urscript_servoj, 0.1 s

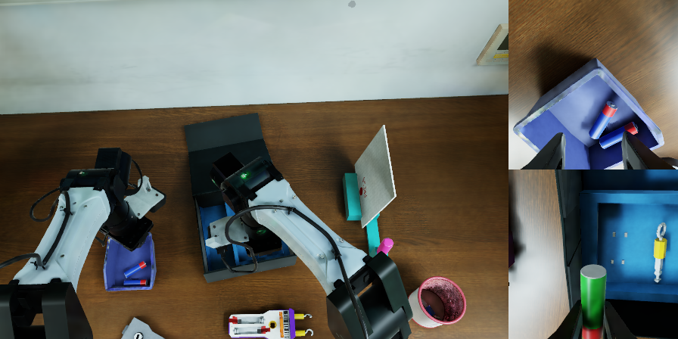R joints 36 124 110 -82 1 -63, 327 -21 120, -6 -7 -100, 99 15 -7, 13. L joints -1 110 85 -65 0 33, 359 249 98, -2 0 -100, -55 -83 1, 34. Camera 60 -7 941, 47 0 -88, -3 -100 -1
servoj([0.6231, 2.1664, 1.9258, -1.4294, 0.0249, -1.0969]) # right
rq_move(222) # right
servoj([-0.0142, 1.9181, 1.4853, -1.1430, -0.0051, 0.5690]) # left
rq_move(170) # left

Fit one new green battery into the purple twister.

servoj([0.7218, 2.0856, 1.8848, -1.4955, 0.0749, -0.9314]) # right
rq_move(255) # right
rq_move(171) # left
